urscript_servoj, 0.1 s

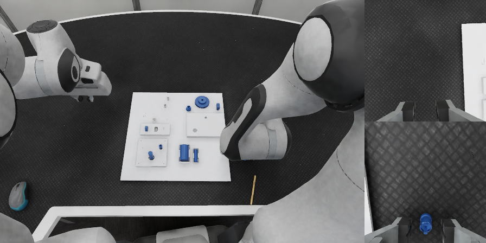R joints -4 15 2 -167 5 171 46, 275 -264 19, -19 3 -98, -14 -99 0, 31. L joints 9 8 -6 -137 2 144 55, 502 270 171, -1 0 -100, -15 -99 0, 21. Camera -11 13 809, 51 -8 -86, -14 -99 0
servoj([-0.0675, 0.2631, 0.0299, -2.9158, 0.0931, 2.9875, 0.7984]) # right
rq_move(152) # right
servoj([0.1488, 0.1384, -0.1078, -2.3839, 0.0262, 2.5172, 0.9566]) # left
rq_move(187) # left

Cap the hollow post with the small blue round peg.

servoj([-0.0666, 0.2695, 0.0305, -2.9099, 0.0937, 2.9840, 0.7991]) # right
rq_move(143) # right
servoj([0.1481, 0.1364, -0.1074, -2.3866, 0.0295, 2.5199, 0.9536]) # left
rq_move(184) # left
